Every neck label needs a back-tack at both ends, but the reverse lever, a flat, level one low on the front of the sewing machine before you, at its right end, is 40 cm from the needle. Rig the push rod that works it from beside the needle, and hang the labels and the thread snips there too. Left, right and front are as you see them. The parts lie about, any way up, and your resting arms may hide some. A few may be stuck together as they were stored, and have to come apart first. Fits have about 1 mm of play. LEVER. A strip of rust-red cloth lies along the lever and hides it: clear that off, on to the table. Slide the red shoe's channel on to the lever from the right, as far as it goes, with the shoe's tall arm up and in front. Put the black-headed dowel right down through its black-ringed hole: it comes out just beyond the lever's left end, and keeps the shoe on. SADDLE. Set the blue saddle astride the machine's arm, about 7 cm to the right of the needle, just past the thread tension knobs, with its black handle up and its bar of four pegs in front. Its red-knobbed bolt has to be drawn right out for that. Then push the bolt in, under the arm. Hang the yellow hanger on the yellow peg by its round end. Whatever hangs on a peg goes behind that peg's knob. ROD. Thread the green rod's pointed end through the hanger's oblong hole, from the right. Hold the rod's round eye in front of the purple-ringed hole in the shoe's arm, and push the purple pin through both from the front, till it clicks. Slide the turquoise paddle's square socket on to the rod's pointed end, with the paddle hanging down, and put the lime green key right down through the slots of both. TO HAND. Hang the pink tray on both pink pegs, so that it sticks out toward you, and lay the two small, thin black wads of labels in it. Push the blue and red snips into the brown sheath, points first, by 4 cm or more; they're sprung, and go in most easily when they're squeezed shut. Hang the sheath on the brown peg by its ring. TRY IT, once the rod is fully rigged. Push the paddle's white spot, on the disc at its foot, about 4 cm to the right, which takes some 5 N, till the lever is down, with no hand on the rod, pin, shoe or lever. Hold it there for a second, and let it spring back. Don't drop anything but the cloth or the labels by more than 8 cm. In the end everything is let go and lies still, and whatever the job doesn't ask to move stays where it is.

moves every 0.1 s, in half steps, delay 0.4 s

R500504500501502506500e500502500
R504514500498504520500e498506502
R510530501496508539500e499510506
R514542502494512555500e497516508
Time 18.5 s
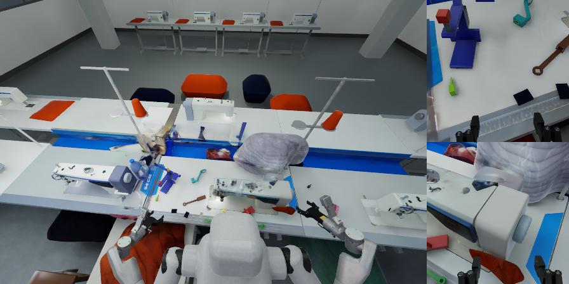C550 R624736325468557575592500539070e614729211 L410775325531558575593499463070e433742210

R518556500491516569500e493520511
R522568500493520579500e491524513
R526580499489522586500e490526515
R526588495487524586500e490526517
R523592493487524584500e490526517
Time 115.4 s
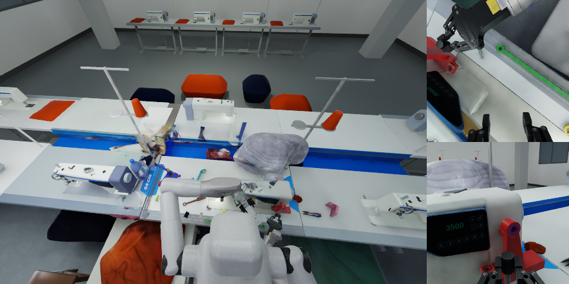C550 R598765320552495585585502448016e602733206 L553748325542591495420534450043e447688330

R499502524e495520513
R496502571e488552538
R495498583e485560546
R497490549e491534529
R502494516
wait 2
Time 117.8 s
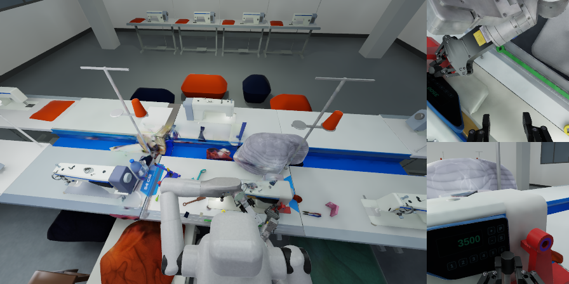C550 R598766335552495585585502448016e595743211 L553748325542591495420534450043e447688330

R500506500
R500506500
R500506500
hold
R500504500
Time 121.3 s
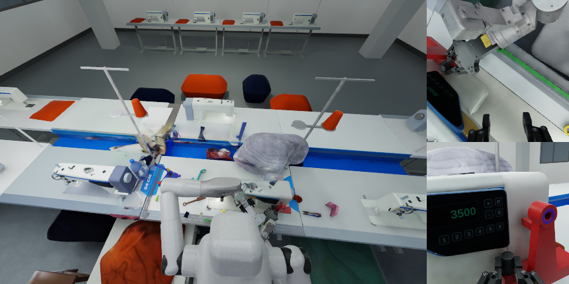C550 R598775336552495585585502448016e593746214 L553748325542591495420534450043e447688330

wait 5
R498502500500500500514
R498502500500500500507
hold
hold
hold
hold
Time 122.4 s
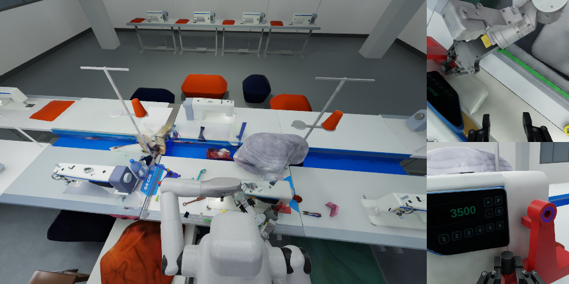C550 R598775336552495585585502448021e593746214 L553748325542591495420534450043e447688330

hold
R493500491
R490500481
R489502477
R490500481
R490500483
R492500485
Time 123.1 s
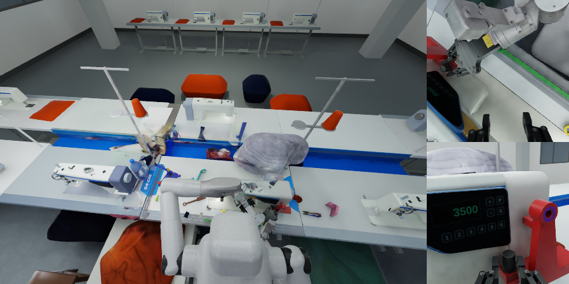C550 R597775335552494585585503448023e593745213 L553748325542591495420534450043e447688330

R495500487
R492474483e485480475
R487450477e484470466
R496466482
R501492492
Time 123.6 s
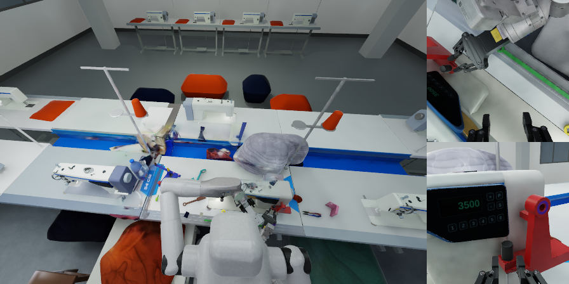C550 R595775330552495585585502448023e591743210 L553748325542591495420534450043e447688330

hold
hold
hold
L498496504500498498500e494502499
L494486515495490492500e477510496
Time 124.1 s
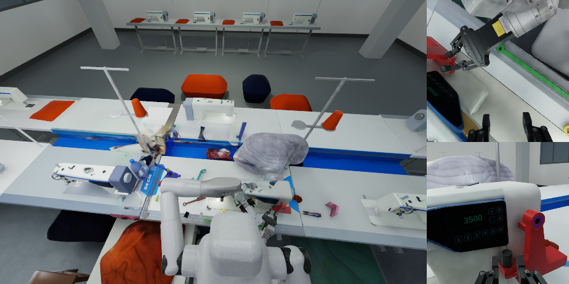C550 R593769327552494585585503448023e590740206 L553748325542591495420534450043e446688330

L483472532489480487500e455524491
L467460552484470482500e434536485
L451452570479462476500e417546473
L429450584479454474500e403552460
L404452597477446474500e395552445
L378456602477442474500e392550429
L352464603479438476500e392544411
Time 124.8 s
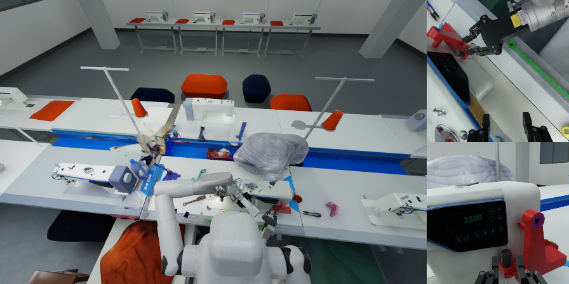C550 R593769327552495585585503448023e590740206 L547740335554584495436536432043e434694325

L329472593482436480500e396534397
L313480577484438486500e407522387
L307484559487440489500e419508382
L309484541489442493500e433494383
L318484524492448499500e447482387
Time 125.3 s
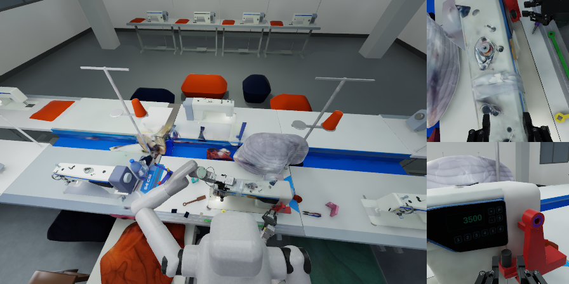C550 R593769327552495585585503448023e590740206 L519730357569572510481531407043e411704310

L336484508494454503500e461472398
L361482497494460505500e472468410
L390484492497470506500e482470430
L421486491499478506500e490476447
L453492491498488504500e495484468
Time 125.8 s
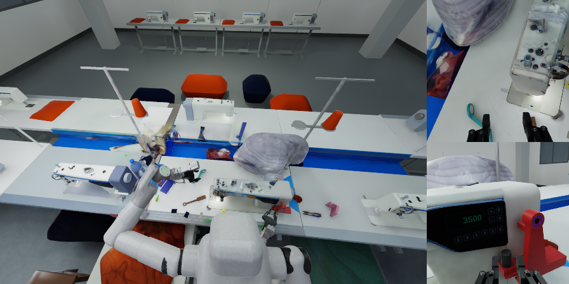C550 R593769327552495585585503448023e590740206 L472725369562569537531521407043e393704282

L481496496e498494486
hold
hold
hold
hold
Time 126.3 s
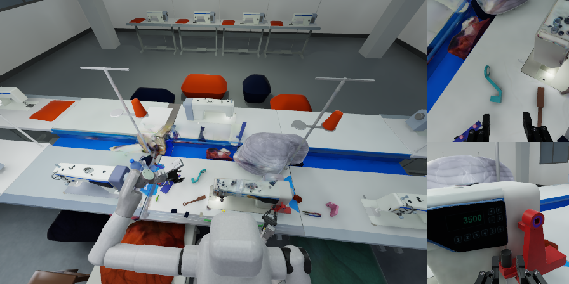C550 R593769327552495585585503448023e590740206 L451721367551573547549520415043e389698268

L495508507500496498500e500500498
L479530526497490492500e500502498
L455560547492480485500e500508498
L428592560490470481500e500512498
L404620563488460481500e500514498
L381640553486452483500e500516496
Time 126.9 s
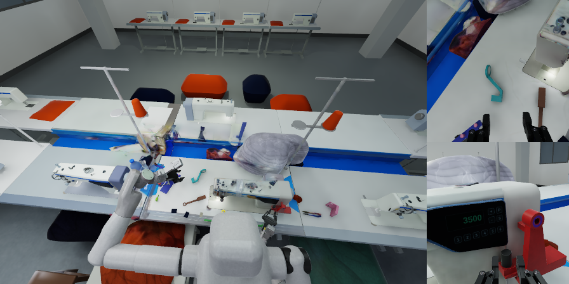C550 R593769327552495585585503448023e590740206 L450722368551572548551520416043e389699268

L367648537487450487500e500516496
L367640516487454491500e499512494
L385618500488462497500e500510496
L425576494492476499500e500506498
L473532495496490498500e500504498
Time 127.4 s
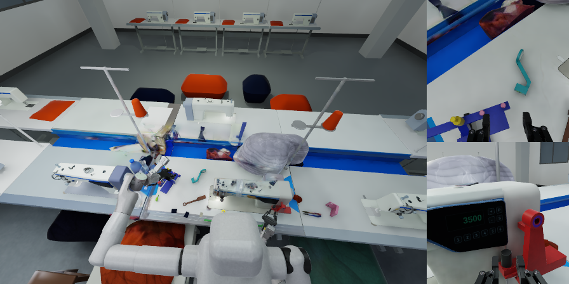C550 R593769327552495585585503448023e590740206 L427747384544568559578505437043e389701267

L494510499
hold
hold
hold
hold
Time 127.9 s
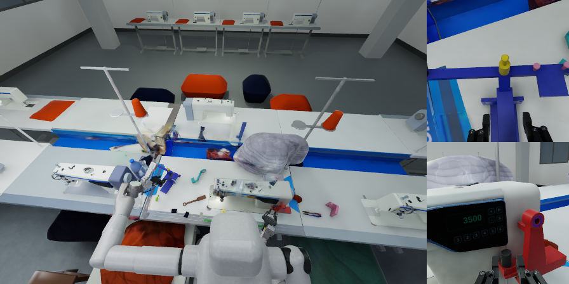C550 R593769327552495585585503448023e590740206 L407767385531571563590499457043e389703266

L505508508494500505500
L508514517487502507500
L519508526485502506500
L515498523494500503500
L514502521496500500500
L508516517490500503500
L516514520490502503500
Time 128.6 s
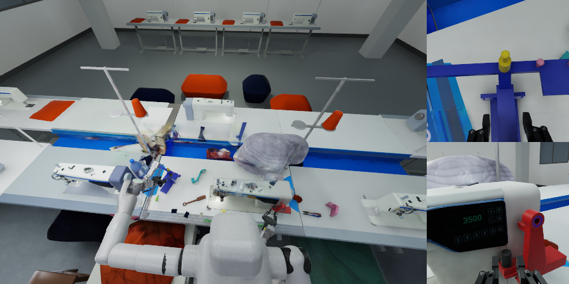C550 R593769327552495585585503448023e590740206 L407771386527578556590500457043e391709271

L514512519
L512514517
L507520513
L508522515
L505512510502500500471
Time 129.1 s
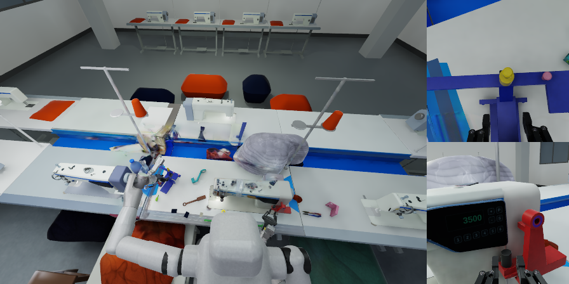C550 R593769327552495585585503448023e590740206 L409773390525582551590500456043e393715278

L502504504502500500471
L500500500500500500481
L500498500500500500489
L500498500500500500488
L500498500500500500488
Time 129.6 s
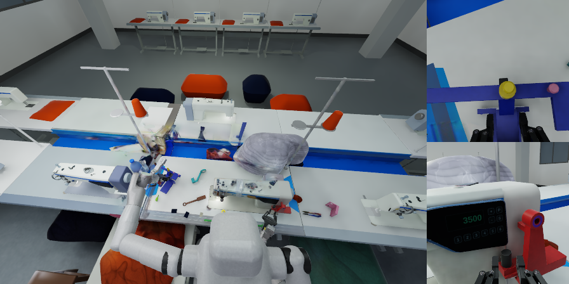C550 R593769327552495585585503448023e590740206 L411777393525582552590500456026e395718281

L500476500
L500452500
L501432508
L501428510
L501428508
L499430506
L499452508
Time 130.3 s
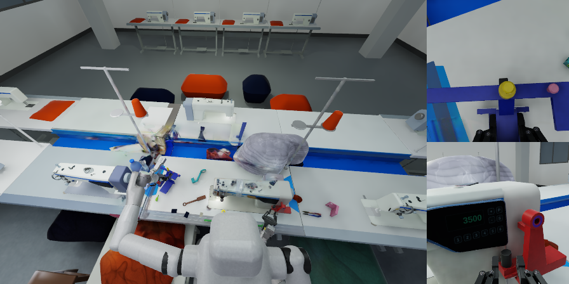C550 R593769327552495585585503448023e590740206 L411773392525583550590499457026e395716281

L501476506
L502492504
L502492504
L502492504
L502492504
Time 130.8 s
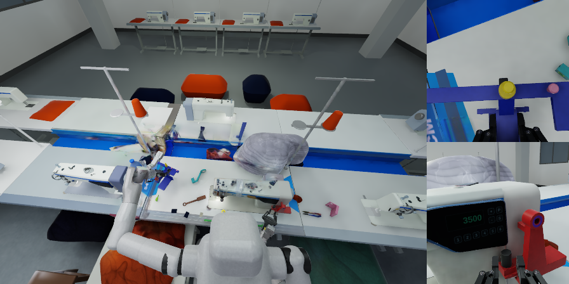C550 R593769327552495585585503448023e590740206 L411761393525582551590499457026e394713282

L502492504
L500494502
L500496502
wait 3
L498498498e500500498
L496492496502498498490e497498492
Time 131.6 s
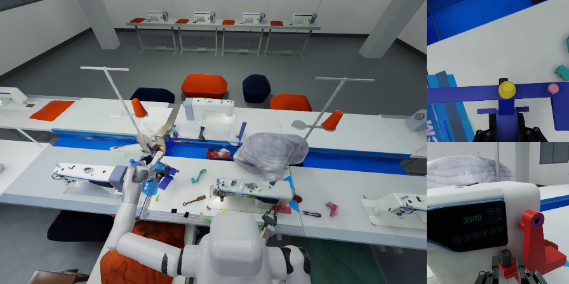C550 R593769327552495585585503448023e590740206 L411760393525582552590499456026e394712281

L491486491502496496490e494496485
L486476485504494496490e491494477
L484468480505494493490e488490467
L483458478507494493490e488486463
L481450476508492495490e488480461
L485440473508494495490e488474459
L493432473508496497490e488466459
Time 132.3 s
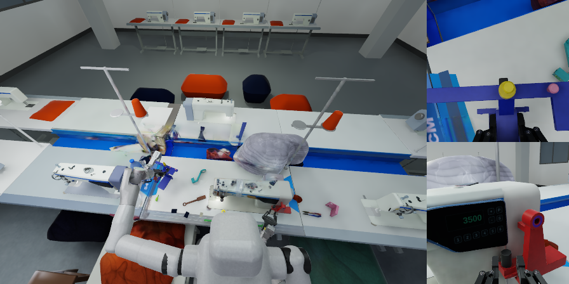C550 R593769327552495585585503448023e590740206 L409755391527579555591497459026e392711277

L503424474508498501490e490460461
L517418474508500503490e492452467
L533418474506504503490e495446472
L554422476505510506490e498440482
L568426479505514510490e501444492
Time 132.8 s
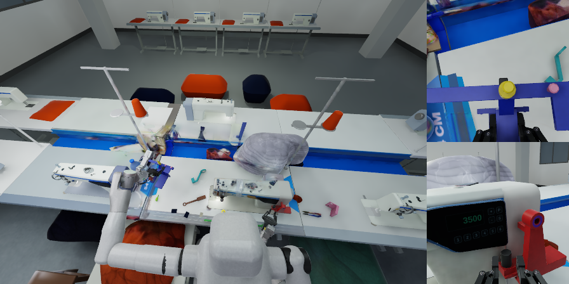C550 R593769327552495585585503448023e590740206 L407740386528573562593495463026e390705269

L595422484507518507490e504430498
L624422478505524508490e508406501
L660420471503532510490e513382509
L687426460501540512490e518360514
L706438447498544514490e524344519
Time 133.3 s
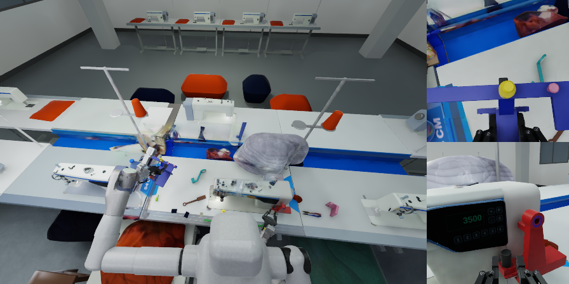C550 R593769327552495585585503448023e590740206 L419723379529572563590500457026e389696265

L720450432494548517490e529336523
L718464416492550519490e535334526
L703480403490548519490e537344524
L670494401490542519490e536366520
L623506412490532517490e532408519
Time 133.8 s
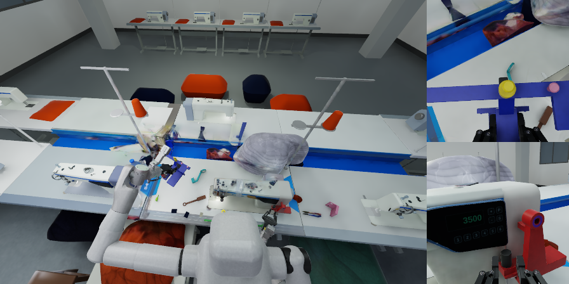C550 R593769327552495585585503448023e590740206 L443716376540572557582499443026e390692271

L569510446495520511490e518462520
L540508476498510504490e510492519
L528508481496508500490e505496513
L510504495e503498508
hold
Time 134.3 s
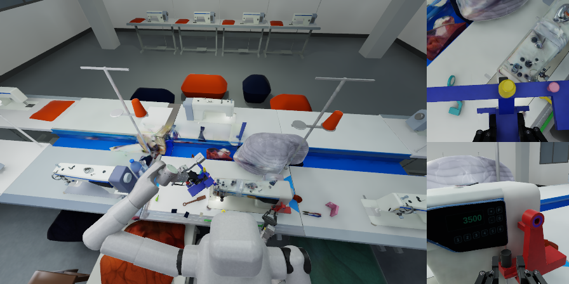C550 R593769327552495585585503448023e590740206 L482714357548580536559500419026e396672279

L498500504
L498500504
L498500504
hold
hold
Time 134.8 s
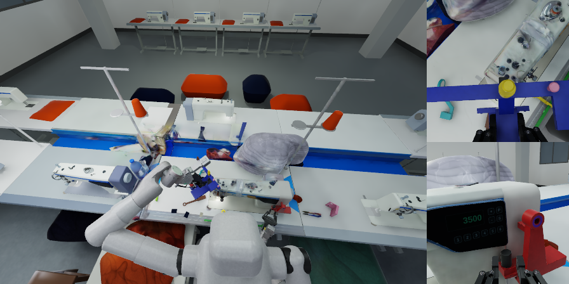C550 R593769327552495585585503448023e590739206 L486715354550581532556499417026e397671281

hold
R499480494
R498460486
R498452482500500500540
R496452482500500500540
R496452482500500500535
R498454482498498500516
R499474488498498502506e494474481
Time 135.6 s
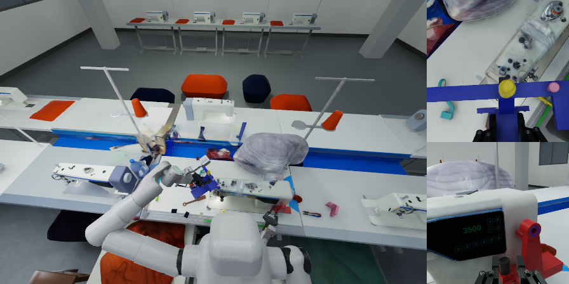C550 R593763325553494585585503447035e590736204 L486715355550581533556499417026e397671281

R498492496e489490489
hold
hold
hold
R496496504502498500500e502504504
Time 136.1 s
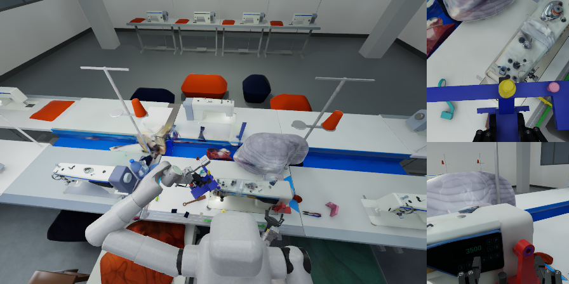C550 R592754322552495585586503448070e591730200 L486715355550581533556499417026e397671281

R482488520506492499500e513514513
R462474540512482499500e529526527
R442460557518472496500e547536541
R427446566522464496500e560542556
R411434570525456491500e572542573
R399422569531450487500e582540590
R392414560532446482500e588532605
